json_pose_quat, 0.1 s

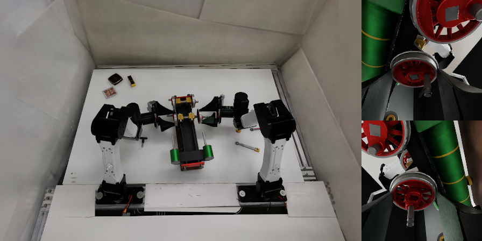R 341 -63 123, 11 99 -9, -39 -4 -92, 66. L 326 79 123, 22 -97 -4, 38 5 92, 66. Camera -178 44 953, 51 0 -86, -1 -100 0
{"right": {"position": [0.341, -0.063, 0.123], "rotation": [0.668, -0.714, 0.186, 0.095], "gripper": 0.066}, "left": {"position": [0.326, 0.079, 0.123], "rotation": [0.692, 0.685, 0.219, -0.059], "gripper": 0.066}}

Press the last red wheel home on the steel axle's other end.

{"right": {"position": [0.341, -0.059, 0.123], "rotation": [0.668, -0.714, 0.187, 0.095], "gripper": 0.051}, "left": {"rotation": [0.692, 0.685, 0.219, -0.060], "gripper": 0.051}}
